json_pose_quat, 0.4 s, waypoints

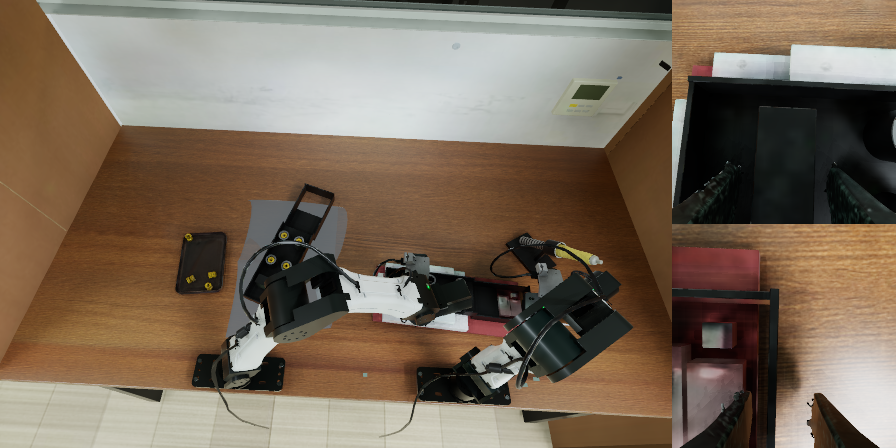R 191 -443 31, 35 -5 -94, -5 -100 4, 29. L 212 -130 60, 58 -2 -81, -4 -100 0, 45. Camera -145 38 925, 52 1 -85, 5 -100 2
{"right": {"position": [0.191, -0.443, 0.031], "rotation": [0.023, 0.984, -0.023, 0.176], "gripper": 0.029}, "left": {"position": [0.212, -0.130, 0.060], "rotation": [0.007, 0.952, -0.017, 0.306], "gripper": 0.045}}

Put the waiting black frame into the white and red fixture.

{"right": {"position": [0.192, -0.438, 0.031], "rotation": [0.009, 0.983, -0.032, 0.180], "gripper": 0.030}, "left": {"position": [0.208, -0.129, 0.058], "rotation": [0.006, 0.956, -0.027, 0.293]}}
